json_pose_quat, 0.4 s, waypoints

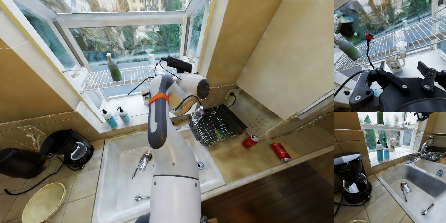R 840 -116 401, 90 24 -36, 8 -91 -40, 88. Camera 275 -27 723, 66 -12 -74, -19 -98 0
{"arm": {"position": [0.840, -0.116, 0.401], "rotation": [0.196, -0.822, 0.075, -0.530], "gripper": 0.088}}

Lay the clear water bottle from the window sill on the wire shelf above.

{"done": true}
